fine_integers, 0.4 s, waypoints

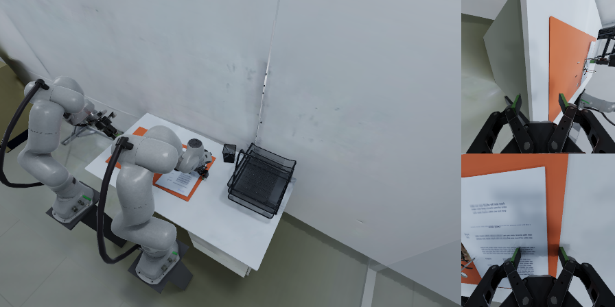R 450 -208 5, 0 10 -99, 4 -99 -10, 87. L 435 431 12, 2 -71 -71, 2 -71 71, 88. Camera -92 -736 1238, 52 28 -81, 48 -88 0
44992,-20777,469,-30383,-654,-27,8735,43471,43062,1189,23576,296,123,8760

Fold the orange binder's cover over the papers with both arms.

44719,-16603,615,-30481,-457,13,8726,42954,42339,932,23587,297,155,8760
